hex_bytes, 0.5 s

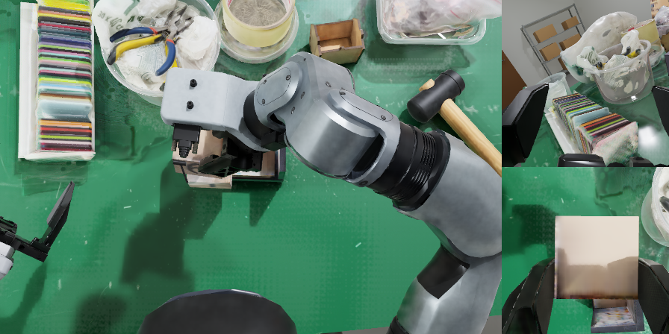R -33 588 134, -52 85 -4, 13 12 98, 51. L -226 617 106, 51 -9 86, 80 43 -43, 81. Camera 746, 2 98 18, 100 -2 0

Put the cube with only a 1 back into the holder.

6477EB7AC7996B56C28A9800800800800800800015
